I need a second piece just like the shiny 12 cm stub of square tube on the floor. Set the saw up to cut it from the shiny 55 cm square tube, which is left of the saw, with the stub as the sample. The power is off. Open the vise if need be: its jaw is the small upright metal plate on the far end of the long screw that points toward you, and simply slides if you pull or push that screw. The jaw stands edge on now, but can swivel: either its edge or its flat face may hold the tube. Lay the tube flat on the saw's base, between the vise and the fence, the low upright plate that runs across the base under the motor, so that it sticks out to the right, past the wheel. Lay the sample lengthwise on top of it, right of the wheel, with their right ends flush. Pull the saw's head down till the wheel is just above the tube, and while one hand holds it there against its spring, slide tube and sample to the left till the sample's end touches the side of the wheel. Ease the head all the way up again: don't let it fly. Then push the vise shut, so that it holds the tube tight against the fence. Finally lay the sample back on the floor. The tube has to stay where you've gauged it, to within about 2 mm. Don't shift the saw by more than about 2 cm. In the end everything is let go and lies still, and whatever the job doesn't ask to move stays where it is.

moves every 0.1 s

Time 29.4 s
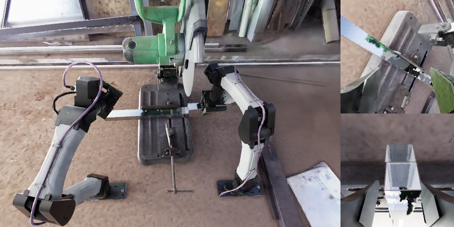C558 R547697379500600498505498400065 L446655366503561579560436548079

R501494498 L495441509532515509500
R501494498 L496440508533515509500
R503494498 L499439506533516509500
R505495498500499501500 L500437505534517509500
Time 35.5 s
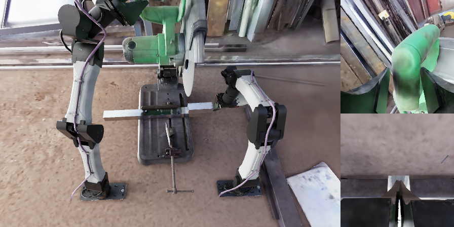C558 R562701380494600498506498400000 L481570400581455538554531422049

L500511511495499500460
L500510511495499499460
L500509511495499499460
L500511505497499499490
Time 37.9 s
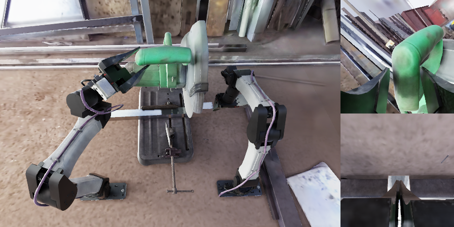C558 R562701380494600498506498400000 L484590356578440517558560446049

R497500500 L505539466509503507490
R497499500 L505541466510503507490
R496499500 L505542467510502507490
R496498500 L504545466511502507490
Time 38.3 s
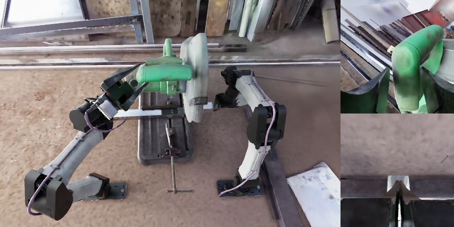C558 R562701380494600498506498400000 L484598346578439510558567453049

R496498500 L504547466511502507490
R495498500 L504542471509503507490
R495498500 L504534480506503507490
R494498500 L504527486504503507490
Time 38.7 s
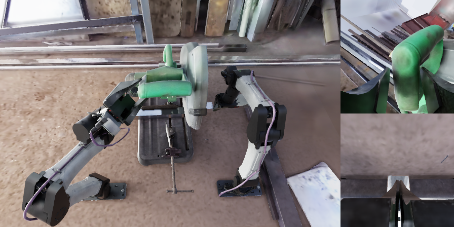C558 R562701380494600498506498400000 L485605340579438505558570459049

R494497500 L505523489501502506490
R493497500 L504522490500501504490
R493497500 L504517496498500502490
R493497500 L503511501496500501490
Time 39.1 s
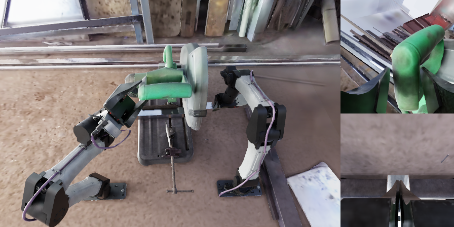C558 R561701380494600498506498400000 L485605339578437506559570460049

R490497500 L503508503495501501490
R488497500 L503506504495501502490
R486497501 L503507504495501503490
R485497501 L503508503495502503490
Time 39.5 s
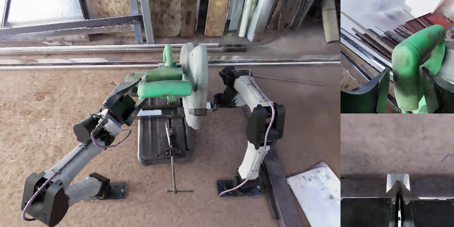C558 R560701379495600498506498400000 L484604340577436507561569460049

R482497500 L504510501496502503490
R480497500 L504511500497502503490
R479496500 L504511500497502503490
R476496500500499503500 L504511500497502504490
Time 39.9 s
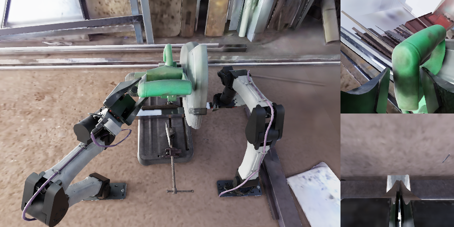C558 R560701379498600498505498400000 L484604340576436508561568460049

R474496500500499504500 L504512500497502504490
R474496500500499505500 L504512500497502504490
R475496500500499505500 L504512499497502504490
R477495501500499505500 L504512500497502504490
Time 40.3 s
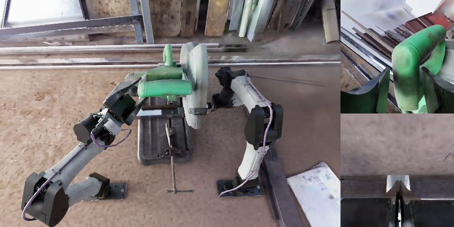C558 R558701379499600498505498400000 L484604340576436508561568460049

R479495501500499505500 L504512500497502504490
R479495501500499505500 L504512500496502504490
R479495501500499505500 L504512500497502504490
R479495501500499505500 L504512500496502504490
R481496501500499505500 L504512499497503504490
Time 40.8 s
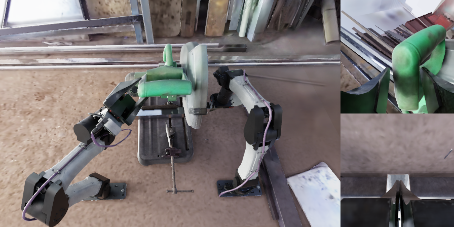C558 R556701379498600499505499400000 L484604340576436508561568460049

R487497501499500505500 L504512500497502504490
R489498500499499505500 L504512500497502504490
R489498501499499505500 L504512499497502504490
R489499501499499505500 L504512499497502504490
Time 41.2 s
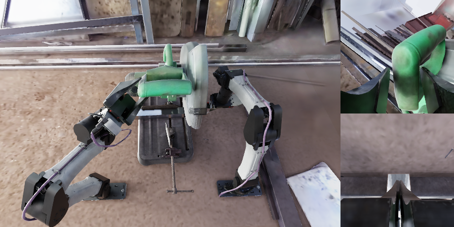C558 R556700379499600499505499400000 L484604340576436508561568460049

R489499501499499505500 L504512499497503504490
R489499501499499505500 L504512499497503504490
R489499501499499505500 L504512499497502504490
R489499501499499505500 L504512499497502504490
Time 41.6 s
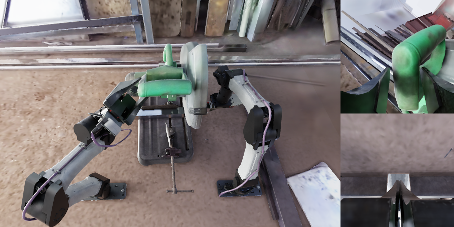C558 R556700379499600498505498400000 L484604340576436508561568460049

R489500501500499505500 L504512499497502504490
R489499501500499505500 L504512499497503504490
R489500501500499505500 L504512499497503504490
R492500501500499504500 L504512499497503504490
R495500501500499503500 L504512499497502504490
R504500501500499501500 L504512499497502504490
R513500502500499499500 L504512499497502504490
R523499498500497498500 L504509502496503504490
R532497495501495497500 L504506504495503504490
R536494485502490495500 L503501509493503505490
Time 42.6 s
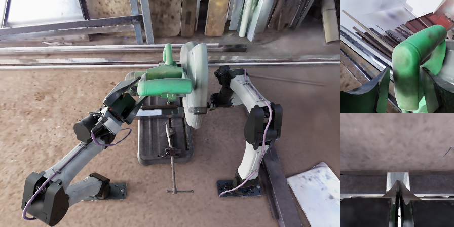C558 R556700379495600498508498400000 L484603341576436509562567459048

R540490475503486492500 L504497513491503505490
R541488464504482490500 L504491518489504505490
R541487459505479488500 L504489522488504505490
R540490457504477487500 L504487525487504505490
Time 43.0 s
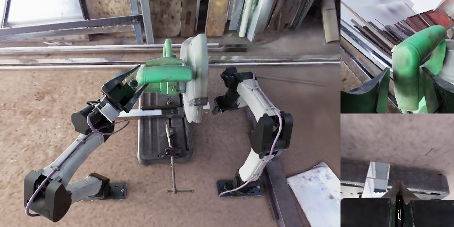C558 R558694371493600501522502402000 L484597347576436513562564455048

R540492456504477486500 L504488525487505506490
R537495457503477485540 L504489525487505506490
R533498455503477484540 L504490525487505506490
R524501456502477484540 L504491526487505506490
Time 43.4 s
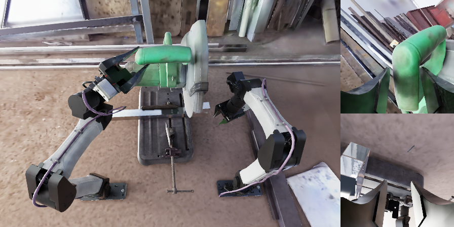C558 R560688358492599507545510411041 L483588358575437521563557447048

R517504455502476483521 L504492526487505506490
R511506457502476482516 L503492527487506506490
R510508459503478482506 L504493527487506506490
R511508461503480481500 L504494527487506506490
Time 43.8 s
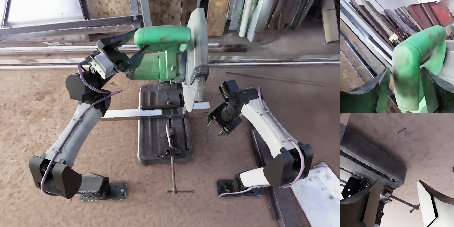C558 R552686344491599510568513427059 L483582369574439527563550441048

R511509463504481481500 L503495526487506507490
R511509466505481481500 L503496527487506507490
R511509468506481481500 L503497527487507507490
R511509470507482481500 L503498527488507507490
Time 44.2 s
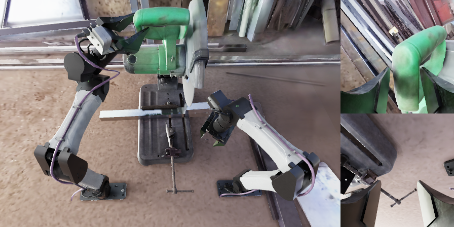C558 R544685331490599511584514448059 L482576380574442534563543435048

R511509472508483481500 L504500527487508507490
R511509475509484482500 L504501527487508507490
R510509478511486483500 L504502526487508507490
R509509481512487483500 L504503526487508507490
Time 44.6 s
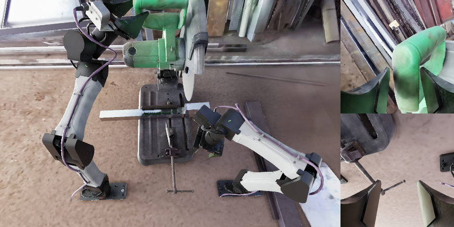C558 R536684316491599511595512473059 L481572392573445540563534431048

R507508484513487484500 L504504526487509507490
R504509488514488485500 L504505522488509507490
R499509492515490486500 L504507518489509508490
R504509506514496487500 L504510506492509508490
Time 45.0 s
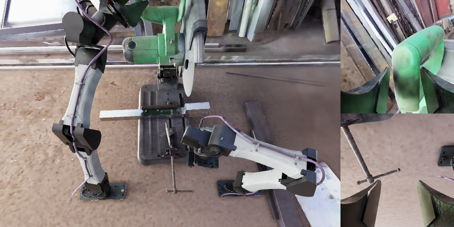C558 R531685302492599511600508495059 L481570400576451542560530426049

R497510512515500489500 L504510505493507506490
R490511514515501491500 L503509508493505503490
R487511513516500492500 L503509510494505502490
R481513513516500493500 L501509510495503501490
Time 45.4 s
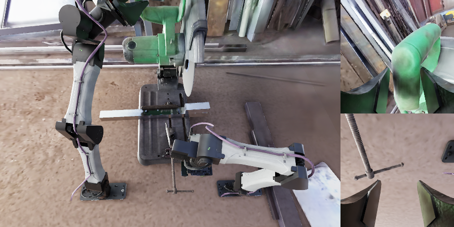C558 R525687296497599511600503502059 L481570400580455539555531422049

R475513517516502495500 L500509510495501500490
R471513518517502496500 L499509510495500499490
R472513520517502498500 L499509510495500499490
R477512522517502499500 L499509510495500499490
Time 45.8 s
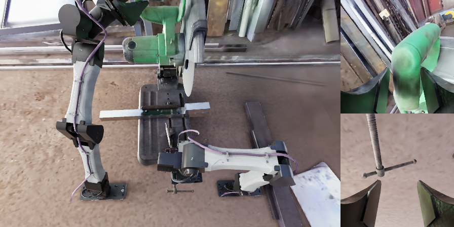C558 R518690290499599511600500506059 L481570400581455539555531422049

R481509525517503499500 L499509510495500499490
R483508528516503499500 L499509510495500499490
R486508529516503499500 L499509510495500499490
R490508530516503499500 L499509510495500499490
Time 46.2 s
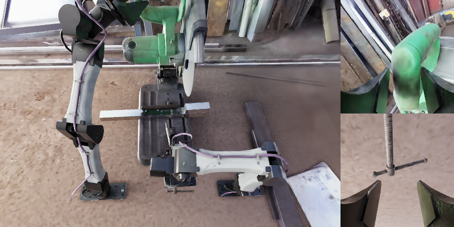C558 R512691288499599512600500507059 L481570400581455539555531422049

R492508530516502499500 L499509510495500499490
R491508530516502499500 L499509510495500499490
R490508530516502499500 L499509510495500499490
R490508530516503499500 L499509510495500499490
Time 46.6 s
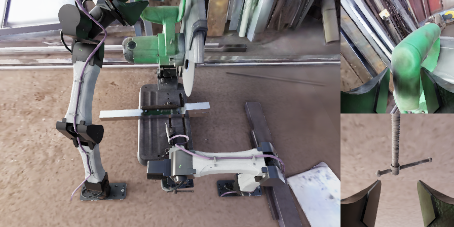C558 R509692286499599512600500508059 L481570400581455539555531422049

R493508531516503499500 L499509510495500499490
R496507533516503499500 L500508510495500499533
R498506534516503499500 L500508509495500499533
R498506535516503499500 L501507508496500499529
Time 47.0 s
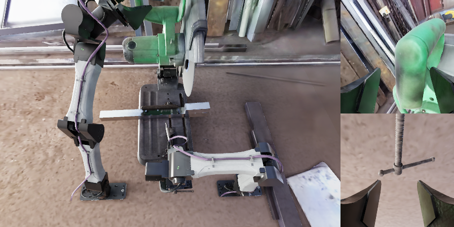C558 R508692285499599512600500509059 L482574404580457541555526421080

R498506534516503499500
R498506534516503499500 L499490489504501500500
R499505532515503498500 L498488487505501500500
R500504528514502499500 L498488487505501500500
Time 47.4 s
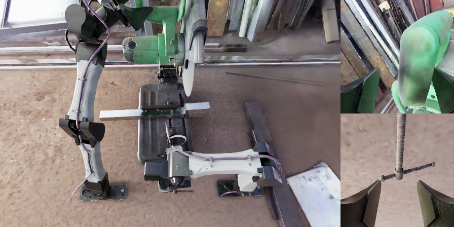C558 R507694288499599517600500508059 L482576406580458543555523420081

R501502524512502499500 L499488487505501500500
R502500518510501499500 L499489488505501500500
R503500513507500499500 L499490488504501500500
R502500509505500499500 L499491489504501501500
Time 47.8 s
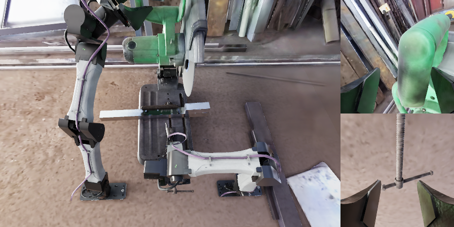C558 R507694293499597524600499506059 L482574405580457542555525420081

R502500505503500499500 L500494492
R502501502 L500497496
hold
R502501499
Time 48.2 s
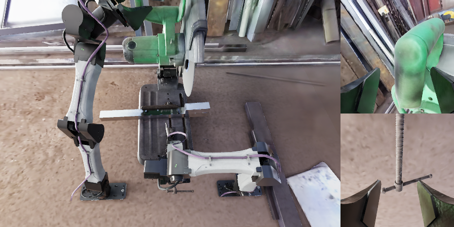C558 R507694294499596527600499506059 L482573403581456540554527420081

R502501498
R502501498
R502501499 L500503504
R502501498 L500505506
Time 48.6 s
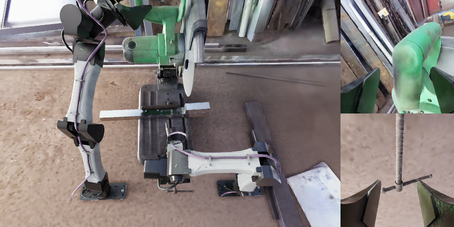C558 R507694294499596527600499506059 L482571401581456539554528421081

R502501499 L500506506
R502501499 L500506506
R501501499 L501507507
R501501499 L500507507
R502501499 L500506506
R502501499 L501506506
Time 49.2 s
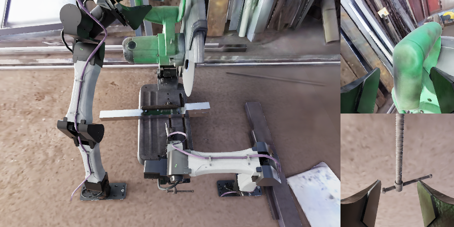C558 R507694294499596527600499506059 L482571402581456539554528421081

R501501499 L501505505
L501505505
L501504504
L501503504
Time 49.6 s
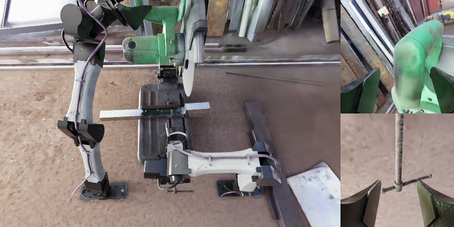C558 R507694294500596527600499506059 L482572402581456540554527420081

L500502502
hold
hold
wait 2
R501504499 L495501497
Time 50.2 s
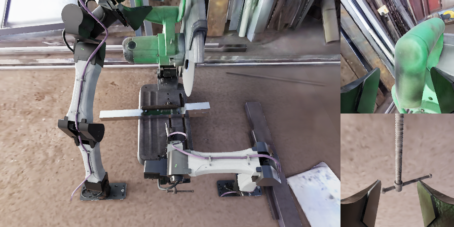C558 R507694294500596526600499506059 L482573403581457540554527420081

R501509499 L491504494
R500519499 L479508487
R497525500 L468500471505500499500
R493519500500500503500 L473482461509501498500
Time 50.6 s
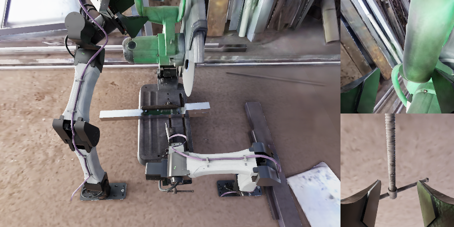C558 R510700294504596526600494506059 L476585407580462546556520419081

R490517500500500504500 L472477454512502497500
R488516501500500505500 L474485455511503498500
R491517500500500504500 L477496459507504499500
R492514500500500503500 L475497457507504499500
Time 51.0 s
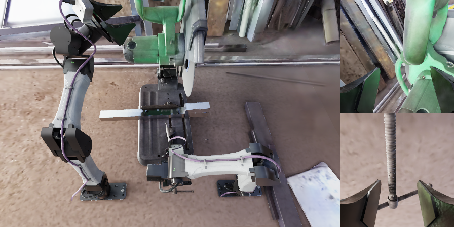C558 R510705294503597526600495506059 L466587401579460546558522421081

R491509501500500504500 L476497453507504499500
R491506501500500504500 L478497450507505499500
R492505501500500503500 L478495448508505499500
R493503501 L479497447508505500500
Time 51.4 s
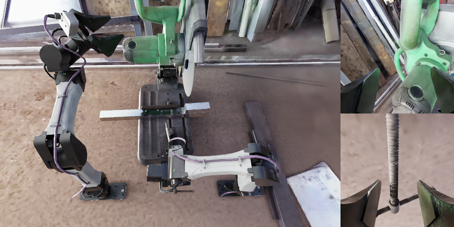C558 R509706294502597526600497506059 L456592392578458546558522422081

R494502501 L485497454507505500500
R495502501 L491495460506505500500
R495502501 L496494465505504500500
R495502501500500502460 L499493471504504500500
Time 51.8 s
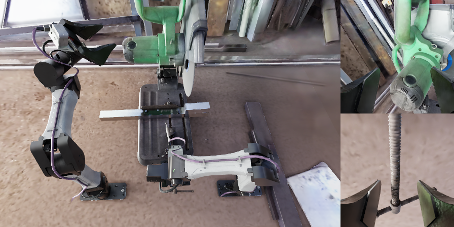C558 R509707294501597526600498506052 L451594385579457544557525421081

R496502501500500501460 L501491476503503500500
R497501500500500501460 L504489480503503500500
R498500500500500500479 L504491483
R500500500500500500488 L504491484
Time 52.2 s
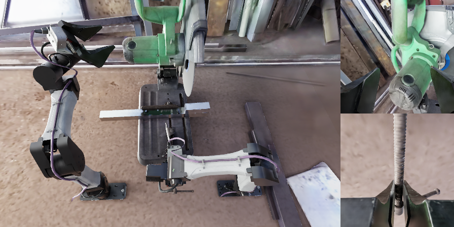C558 R508707294500597526600499506012 L451593384580457542556526421081

R501499500501500500489 L503492485
R501500500500500500489 L503492487
R501500500500500500489 L502495492
R501499504 L500499498
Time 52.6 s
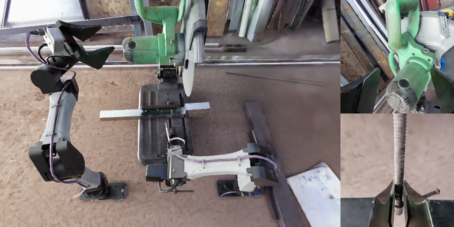C558 R508707294500597526600499506012 L452590379580456539555529421081

R501499508 L499502502
R500500517 L499503503
R500500526 L499503503
R499499534 L499502503
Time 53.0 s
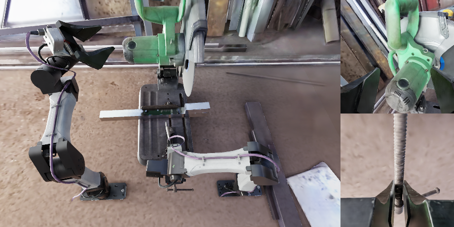C558 R507707296499598522600499506012 L452591379580456540554528421081

R499500538504500499490 L499502503
R499500538505500499490 L499501503
R499500537506500499490 L500501503
R499500539506500499490 L500501502
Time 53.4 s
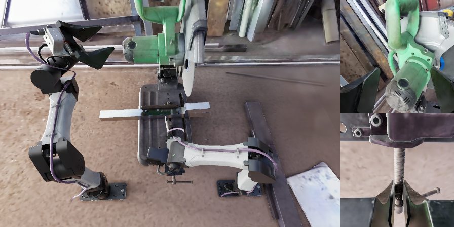C558 R507707303499598521600500506012 L452591379580456540554528421081

R499500541506500498490 L500501502
R499500544506500498490 L500501502
R499500546506500498490 L500501502
R499500544507500499490 L500501502
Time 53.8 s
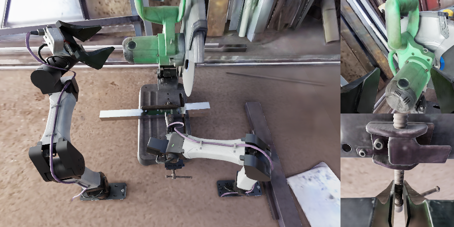C558 R507707308499599514600500506012 L452591379580456540554528421081

R500500547510500498490 L500501502
R500500547514500498490 L500501502
R500500547517500498490 L500501502
R500499539518500498490 L500501502
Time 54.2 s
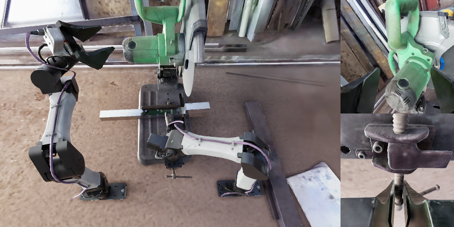C558 R507707308499600509600500506012 L452591379580456540554528421081

R500500533518500498490 L500501502
R501500528518500498490 L500501502
R501500529518500498490
R501500525518500498490
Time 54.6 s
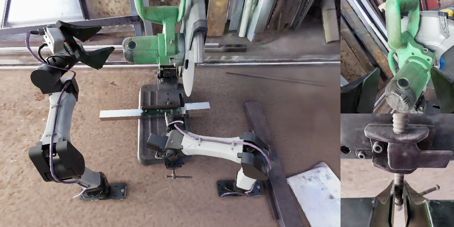C558 R507707308499600509600500506012 L452591379580456540554527421081

R501500522518500498490
R501500519518500498490
R501499517517500499490
R502499515515500499490
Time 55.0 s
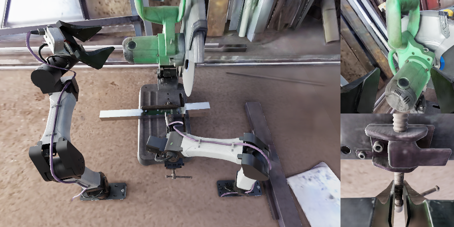C558 R507707308500599514600499506012 L452591380580456540554527421081

R502499512514501500490
R502499511512501500490
R501499511511501500490
R501499511510501500490
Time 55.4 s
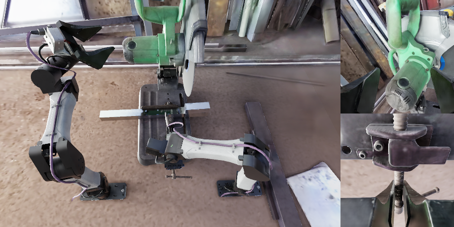C558 R507707308500598518600498506012 L452591380580456540555527421081

R501499511509501500490
R501499511509501500490
R501499511508501500490
R501499511508501500490
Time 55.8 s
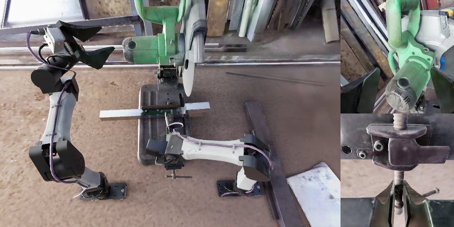C558 R507707308500598520600498506012 L452591380580456540555527421081

R501499510507501500490
R501499509506500500490
R501499508504500500490
R501499507503500500490
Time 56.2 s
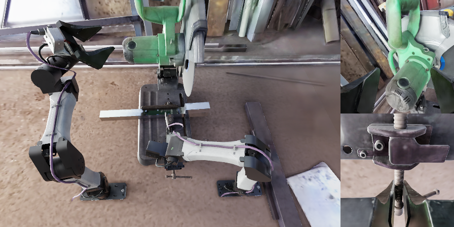C558 R507707309500597523600498506012 L452591380580456540555527421081

R501499507
R501499507
R501499507
R501499507
R501499507
R501499507
R501499507
R501499507
R501499507503500500539
R501499507503500500539
R500498504501500500531
R498496495496499501500
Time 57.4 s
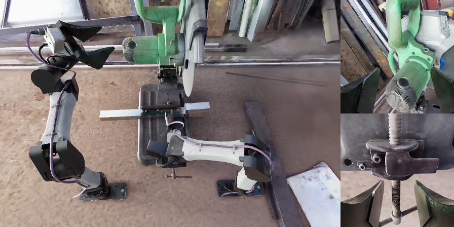C558 R507708313501595530600497505049 L452591380580456540555527421081

R497496491495499502500
R497497491494499502500
R497497491495499502500
R497490492495499502500
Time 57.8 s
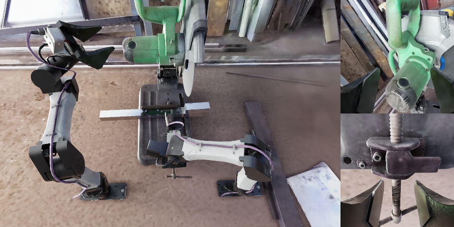C558 R507708312501596528600497506049 L452591380580456540555527421081

R498484494497500501500
R501467497
R506455499
R515451504498505500518
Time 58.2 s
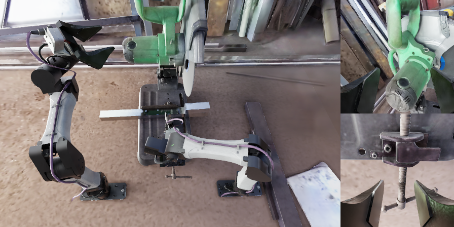C558 R505700312498596527600501506053 L452591380580456540555527421081

R525452508497508499518
R537464514495515498512
R542474517495519498500
R534485510495515498500
